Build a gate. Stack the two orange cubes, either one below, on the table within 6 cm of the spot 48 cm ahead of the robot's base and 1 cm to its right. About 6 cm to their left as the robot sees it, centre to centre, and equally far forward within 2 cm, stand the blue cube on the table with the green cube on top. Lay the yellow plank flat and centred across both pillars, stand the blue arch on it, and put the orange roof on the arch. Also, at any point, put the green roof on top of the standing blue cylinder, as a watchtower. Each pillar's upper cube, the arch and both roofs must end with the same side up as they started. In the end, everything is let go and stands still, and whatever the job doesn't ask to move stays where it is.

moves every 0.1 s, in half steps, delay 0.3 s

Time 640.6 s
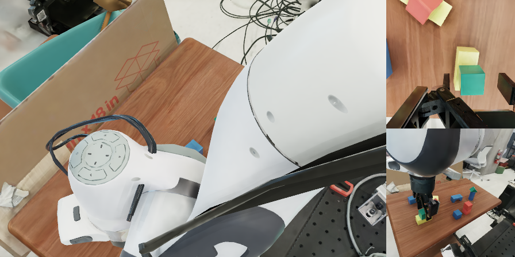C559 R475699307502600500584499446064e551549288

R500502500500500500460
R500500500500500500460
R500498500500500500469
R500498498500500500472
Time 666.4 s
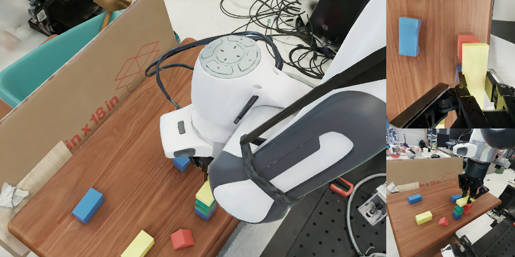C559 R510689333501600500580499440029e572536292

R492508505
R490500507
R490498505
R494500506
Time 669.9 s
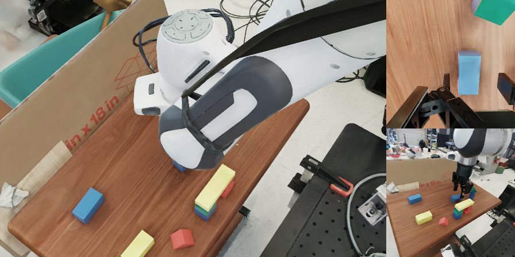C559 R498699357501600501571500430063e559550305

R500494494
R502494494
R504494496
R504496496
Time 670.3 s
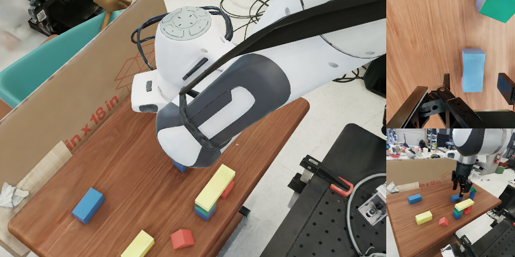C559 R497698357500600501571501429063e559550305

R504496496
R506498496
R504498496
R504500496
R504500498
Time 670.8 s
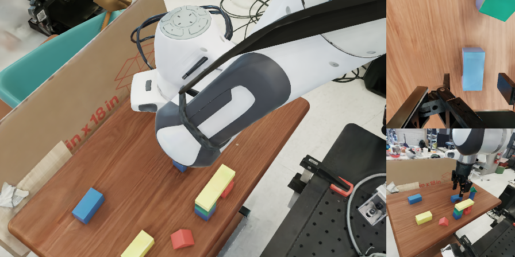C559 R497698357500600500570500429063e559550304

hold
hold
hold
hold
hold
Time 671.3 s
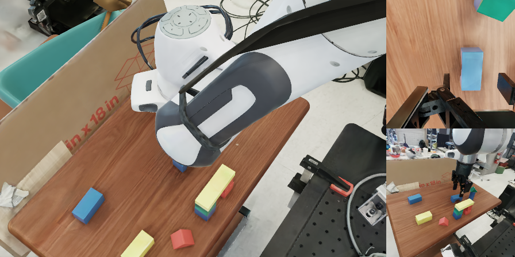C559 R497698356500600500570500429063e560549304

hold
R494494494
R487488487
R483496483
R483504481
R489508485
R495508492
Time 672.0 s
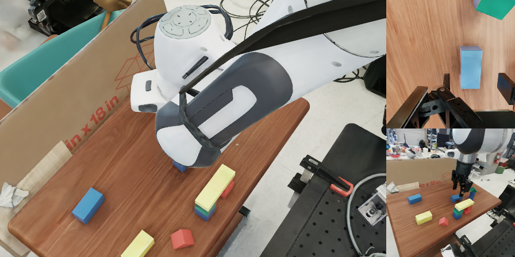C559 R496697355500600500571500429063e560549304

R496508498
R496506502
R496506502
R496506502
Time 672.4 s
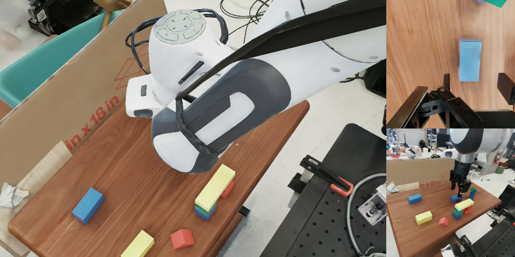C559 R495697354500600500571500429063e559549303

R496506502
R496506502
R496506502
R496504504
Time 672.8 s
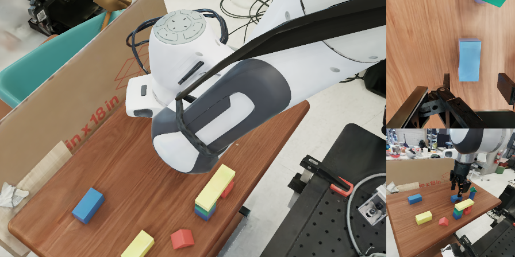C559 R495697353500600500570500429063e559549303

R496502504
R496502506
R496500504
R498500504
hold
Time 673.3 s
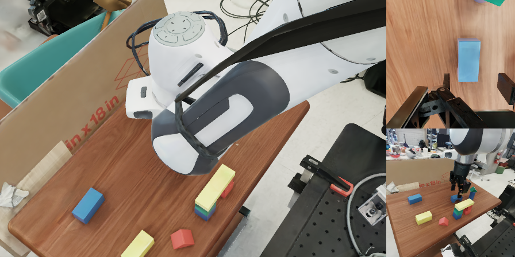C559 R495698353500600500570500429063e559549303

hold
hold
hold
R500524500
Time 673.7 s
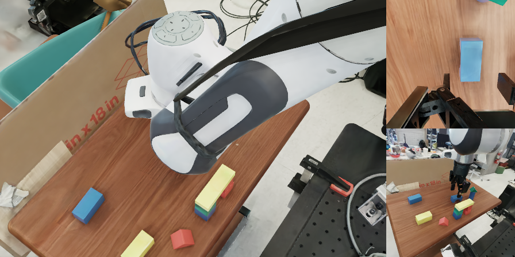C559 R495698354500600500570500429063e558550303

R500546500
R500558502
R498560502
R496542504
R494524504
R492506503
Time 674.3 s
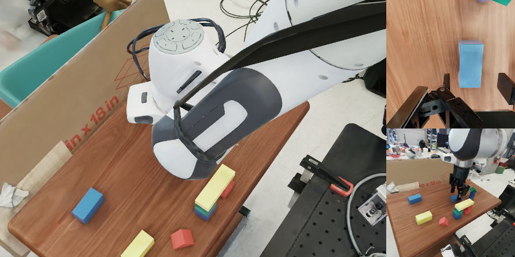C559 R496704353501600500571499429063e556553305

R492498503
R494496502
R496498500
R498498500500500502460
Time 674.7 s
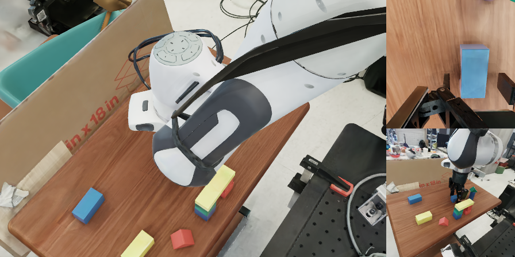C559 R495707354501600500571499429063e554555306

R500498500498500500460
R502498500498500500460
R502498500498500500460
R502498500500500500460
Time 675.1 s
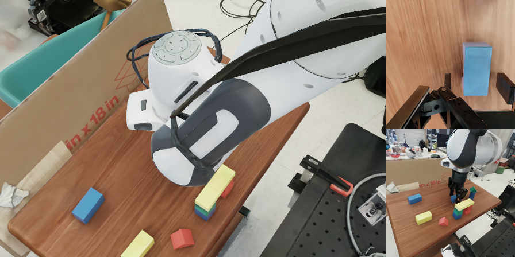C559 R494707354501600501571500429051e554555306

R502498498500500500469
R502498498500498500471
R502498498500498500471
R502498498500498500471
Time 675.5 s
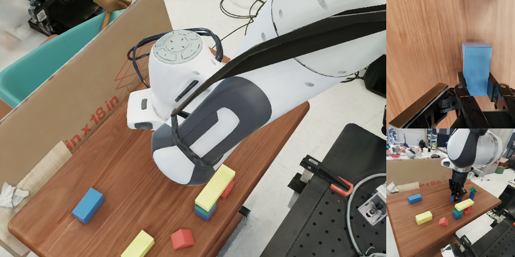C559 R494707354500600500570500429029e555555306

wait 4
R513470491498500498490
R523440483496500496490
R528398476496498496490
R530364470
R546352441498490498490
R562354412500484498490
R576392385500480498490
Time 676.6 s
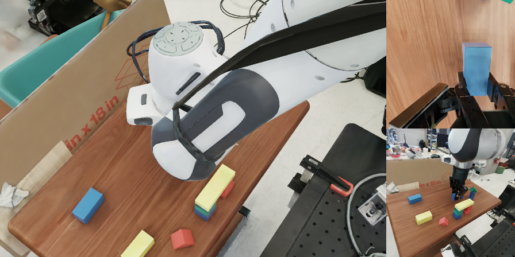C559 R495696352501600499571499430029e561547302

R581428371502478498490
R567472390502480498490
R551502417502484500490
R531510456504490502490
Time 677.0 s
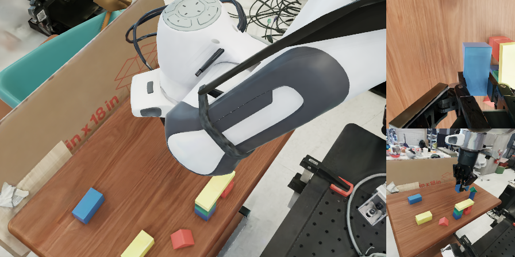C559 R503680338501600499577498437029e572536293

R517510483504494502490
R506502498
hold
R498496504
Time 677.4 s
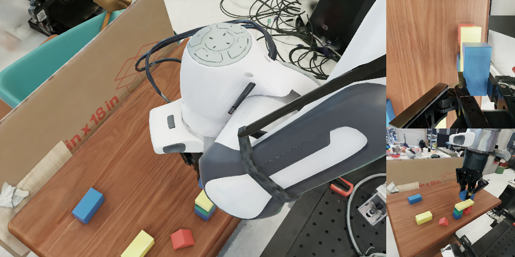C559 R508682330501600499580499441029e576533289

R500496504
R500496502
R502496500
hold
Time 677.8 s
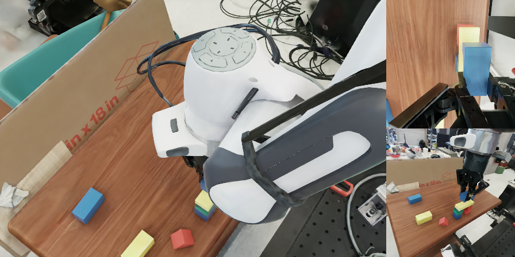C559 R508682330500600500581499441029e576532289

hold
hold
hold
hold
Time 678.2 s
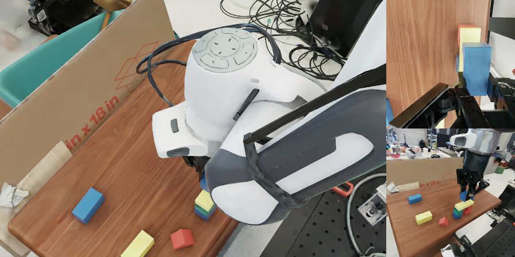C559 R508681330500600500581500442029e577532288

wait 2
R498518500
R500536498500498500490
R500546498
R498554500
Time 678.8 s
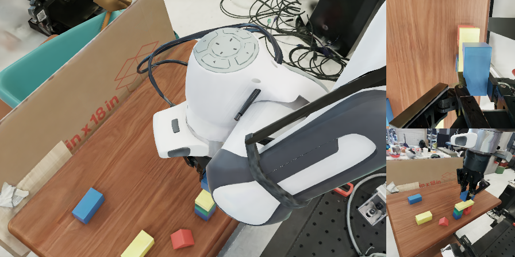C559 R508681330500600500581500442029e577532288

R496544502
R494532502
R492520503
R490512503
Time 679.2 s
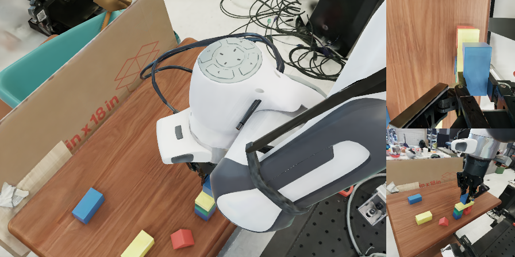C559 R509686329500600501581501442029e575533289

R490510505
R490510503
R490510503
R490510503
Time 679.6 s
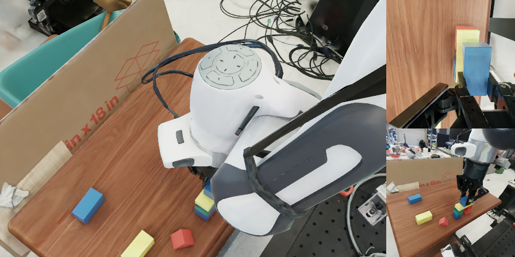C559 R509687330500600501581500442029e573535291

R492508501498500498522
R496504502498500498522
R498502500500500500522
R502498498500500500515
R504496498500500500505
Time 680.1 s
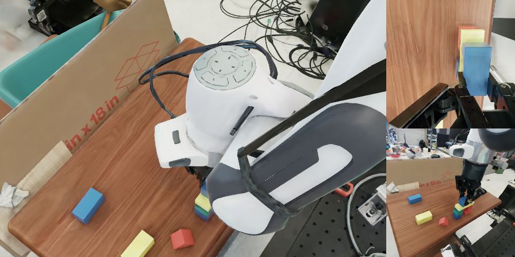C559 R508688330500600500581500442036e572535291

R504496498
R504496498
R504496498
R504496498
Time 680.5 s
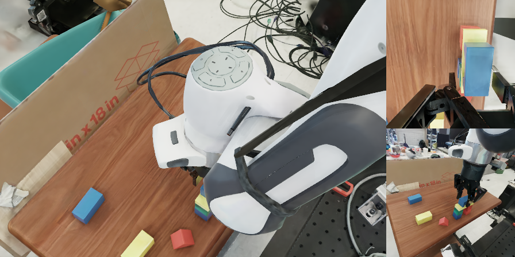C559 R507689330500600500581500442051e573535291

R504496498
R504496498
R504496498
R513464491498500498500
R523430485496500496500
R500410464498530496500
R476402444500558498500
R449450421500588498512
R434504406500604498512
R435580418500594498510
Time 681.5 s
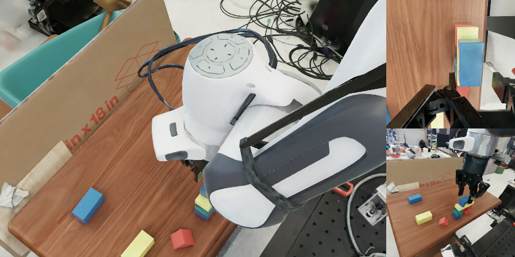C559 R507679328501600499574498433051e576533288

R436638438500582498500
R444654474502556500500
R450654499500536500500
R461610513500520500500
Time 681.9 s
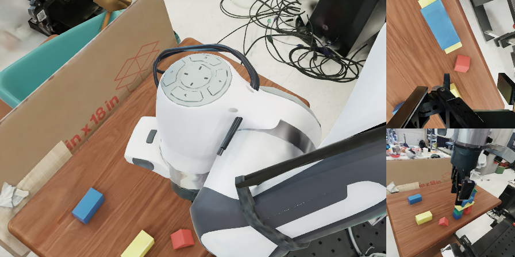C559 R498683313501600499534499406063e571534285

R469566516500514502500
R475532514500510502500
R479512511500508502500
R483506509500508502500
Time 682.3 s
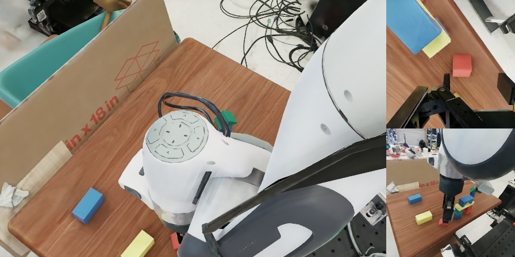C559 R495698312502600500526499403063e561541287

R488508505500508502500
R492510503500506500500
R496510502
R496510500
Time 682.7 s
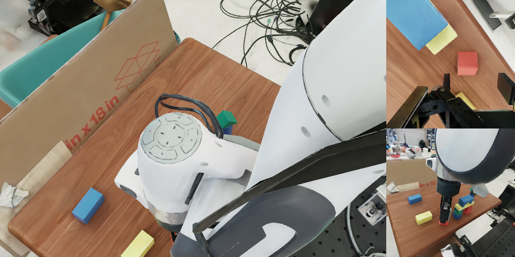C559 R493699313501600500524499403063e558543288

R498506498
hold
hold
hold
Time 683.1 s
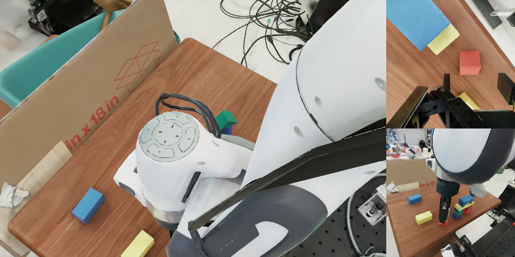C559 R493700314501600499522499402063e557544288

hold
hold
R502514500
R502530500500498500500
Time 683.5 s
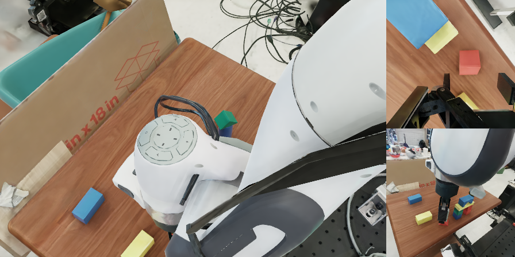C559 R492700313501600500522500402063e556545288

R502538500
R502544500
R498532500
R496520500
R496510500
R496502500
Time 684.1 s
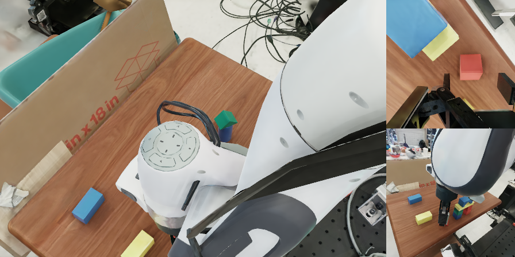C559 R493706313501600500522500403063e554547289

hold
hold
hold
hold
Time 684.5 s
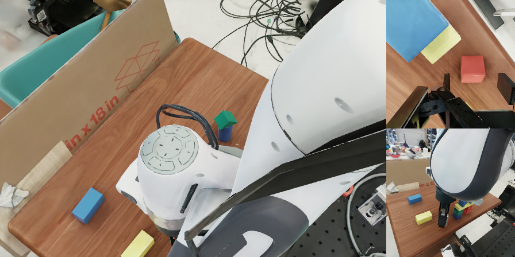C559 R493706314501600500522500403063e553548289

R498506500
R498512500
R498514502
R498514502
R498510502500498502460
R498506502500498502460
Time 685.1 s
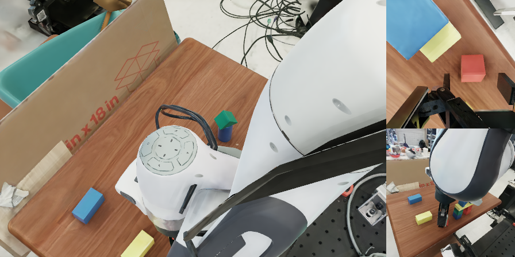C559 R493707313501600500522500403063e553548289

R498504502500498502460
R498502502500498500460
R500500502500500500460
R500500502500500500469
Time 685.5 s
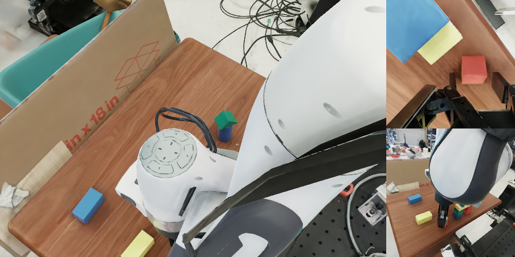C559 R492708313501600500523500403041e552549289

R500500502500500500472
R502500500500500500472
R500500502500500500472
R500500502
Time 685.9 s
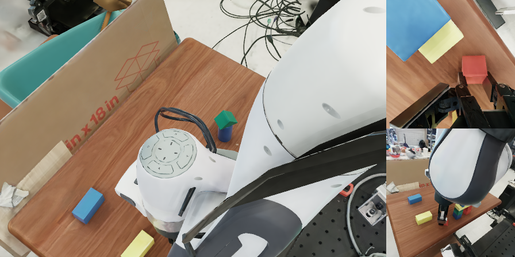C559 R492708314501600500523500403028e553548289

R500500502
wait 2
R512470497498500498490
R523440491
R525396492498498496490
R527358492498496496490
R538326502498484496490
R551310513498472496490
R578328535498448498490
R599352555500428498490
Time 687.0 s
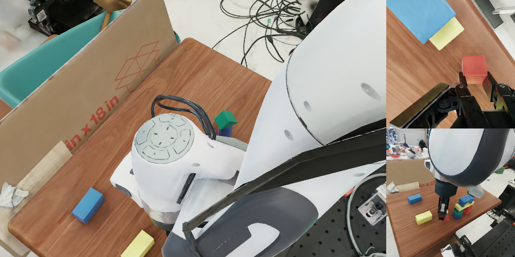C559 R491692315501600499527499404028e563540287

R606410567500416498490
R604460571502410498490
R582506557502426498490
R559534544502442498490
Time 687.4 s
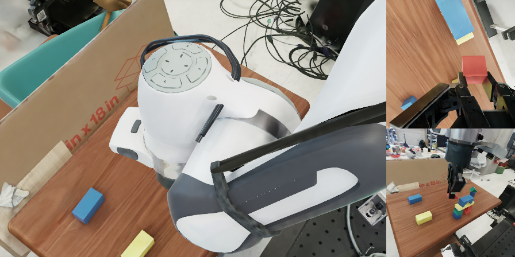C559 R498673323500600499554499416028e576532285

R533530522502464498490
R518520507502480500490
R508510501502490500490
R506502498
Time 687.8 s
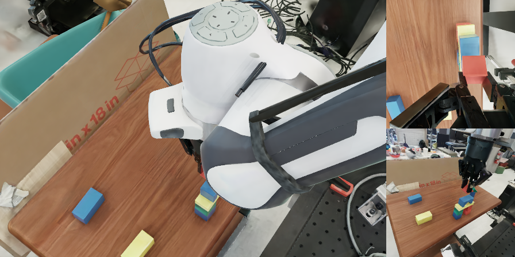C559 R508674332500600499578499438028e581530286

R506500498
R506498498
R506498496
R506498496
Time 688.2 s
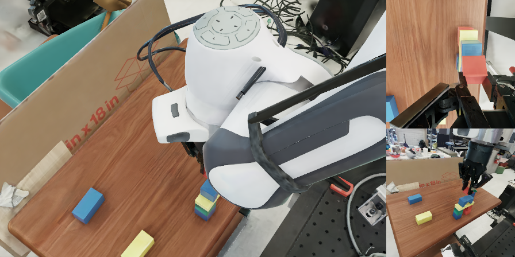C559 R508675332500600499581499441028e580530287

R506498498
R504496498
R502494498
R502494500
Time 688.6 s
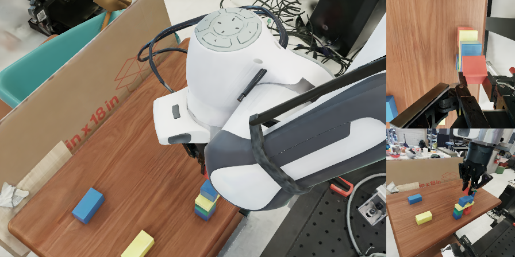C559 R509676332500600499581499441028e580530287

R502494498
R500496498
hold
hold
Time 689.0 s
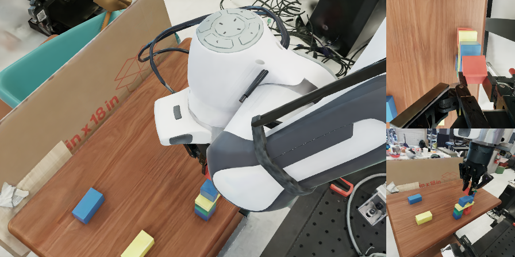C559 R509676332500600500581500441028e581530286

hold
hold
hold
R500518498
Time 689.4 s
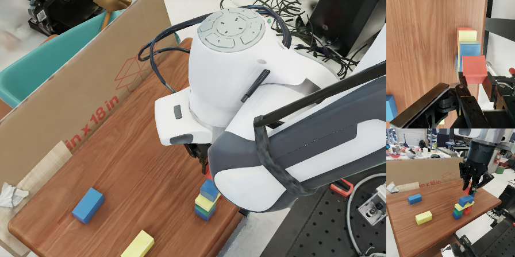C559 R509675331500600500581500441028e581530286

R500536496500504498490
R498546498
R496552500
R494542504
R492530505
R491518507
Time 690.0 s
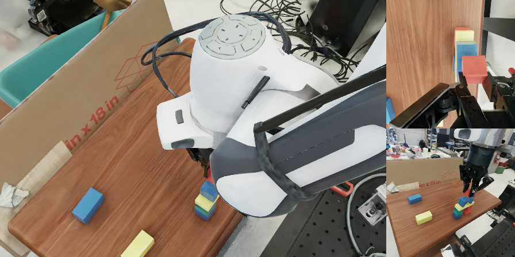C559 R510679330501600500580499440028e579531287

R490512507
R490510507
R490510507
R490510505
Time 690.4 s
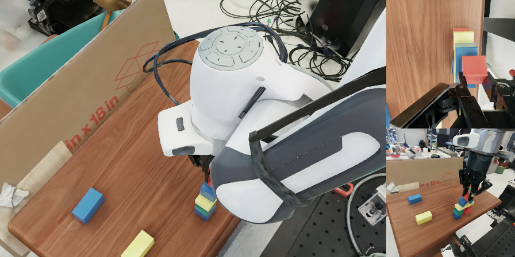C559 R510681330501600500580499440028e577532288

R492508505
R494506504500500500524
R496502502500500500523
R498500502500500500523
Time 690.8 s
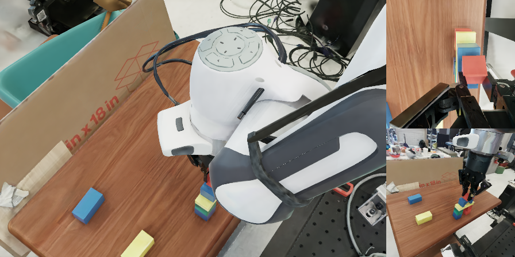C559 R509682331501600500580499440028e577532288

R500498500500500500516
R500498498500500500507
hold
hold
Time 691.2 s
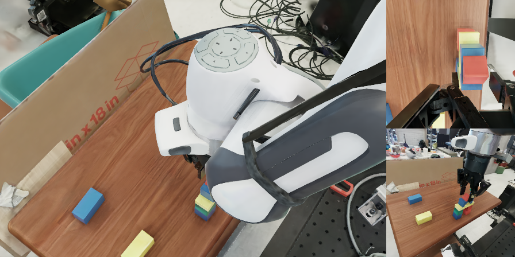C559 R509682331501600500580499440051e576533289

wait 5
R512466493
R521436487498500498500
R523394485
R521364487
R519366489498500498537
R519382489498500500537
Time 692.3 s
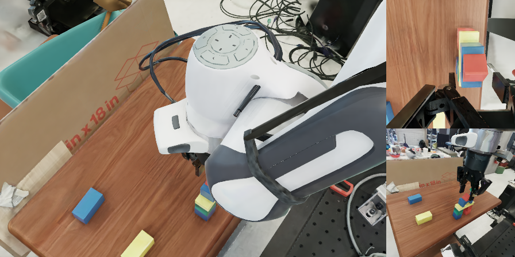C559 R509678331501600500580499440051e580531286

R517424491498500498534
R515460491498500498525
R514486493498500498516
R512498493498500498506
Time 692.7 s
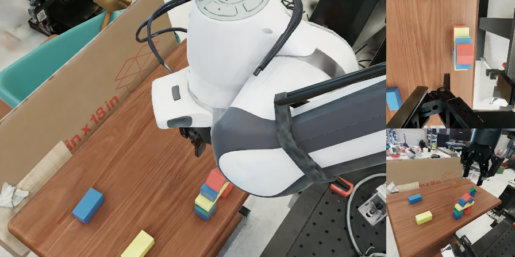C559 R509660330501600500580499440072e590526281

R512502493
R512500495
R510498495
R506496496
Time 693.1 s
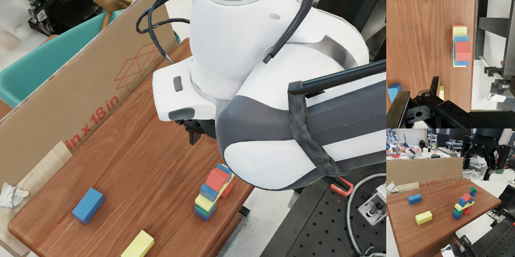C559 R510659330501600500580499440088e593526279

R504496498
R502496498
R502496500
hold
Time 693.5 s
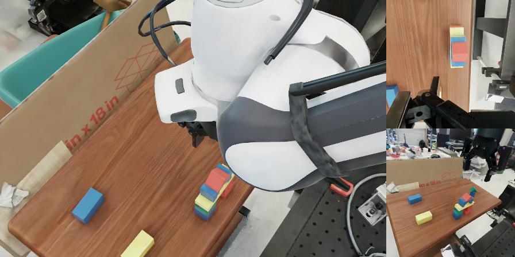C559 R511659330502600499580498440088e593526279

hold
hold
hold
hold
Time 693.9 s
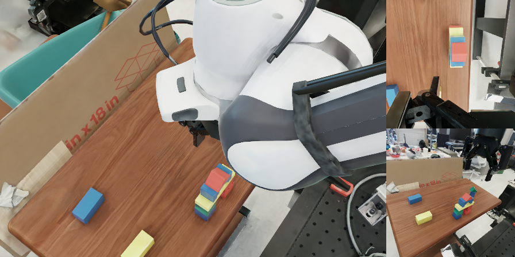C559 R511658330502600499580498440088e594525279

hold
hold
hold
hold
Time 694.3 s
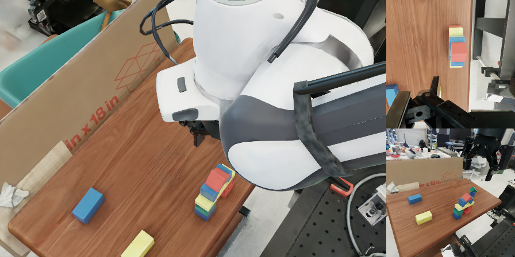C559 R511658330502600499580498440088e594525279

hold
hold
hold
hold
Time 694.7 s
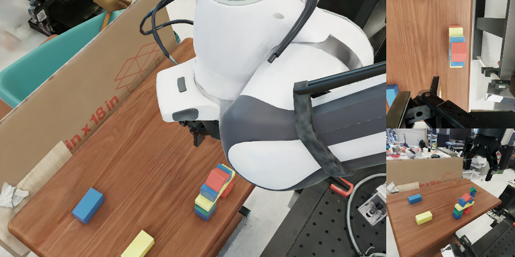C559 R511658330502600499580498440088e594525279

hold
hold
